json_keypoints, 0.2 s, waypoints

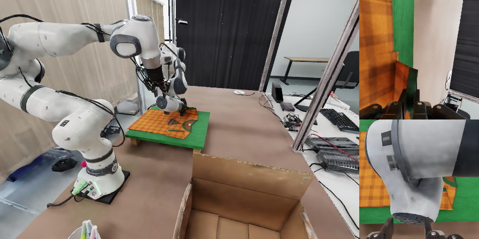R 166 -219 371, 0 35 -93, 100 0 0, 44. L 243 88 167, 22 86 -46, -5 48 88, 12. Camera 456 -922 649, -22 84 -49, 97 25 0
{"right": {"points": [166.9, -261.5, 483.1, 134.3, -219.0, 371.1, 198.4, -218.8, 370.8]}, "left": {"points": [217.3, -15.5, 222.0, 242.6, 95.6, 181.0, 244.2, 80.3, 153.1]}}

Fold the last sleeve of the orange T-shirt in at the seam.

{"right": {"points": [167.0, -261.6, 483.1, 134.6, -219.1, 371.1, 198.3, -218.9, 370.8]}, "left": {"points": [217.1, -14.4, 224.2, 242.7, 93.7, 177.6, 243.7, 84.0, 160.1]}}
